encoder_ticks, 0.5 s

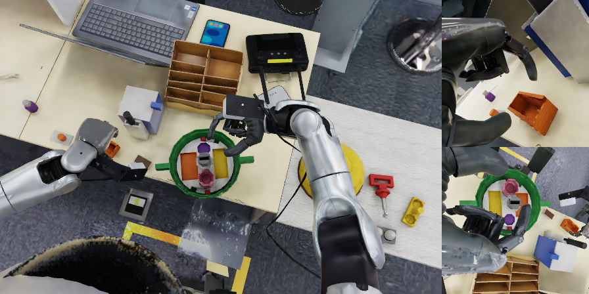R joints -56 -3 41 -46 2 60 -4, 383 -23 244, -83 36 -42, 48 84 -24, 46, tips 70 122 86, 20 169 114, 8 114 53, -11 115 52, -33 111 53. L joints -20 40 -52 -97 -52 -23 38, 351 295 59, 7 25 -97, -96 28 0, 53, tips 53 -101 104, 13 -157 118, -6 -101 57, -21 -103 55, -45 -99 55. Camera 157 -85 1002, 28 7 -96, 26 -97 0
1408,2016,2513,1526,2075,2732,1999,46,70,122,86,20,169,114,8,114,53,-11,115,52,-33,111,53,1819,2503,1457,941,1455,1790,2481,53,53,-101,104,13,-157,118,-6,-101,57,-21,-103,55,-45,-99,55

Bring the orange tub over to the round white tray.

1408,2017,2513,1526,2076,2732,1997,50,70,123,86,20,169,114,8,114,53,-11,115,52,-33,111,53,1823,2486,1444,1016,1431,1848,2445,57,53,-101,104,13,-157,118,-6,-101,57,-21,-103,55,-45,-99,55
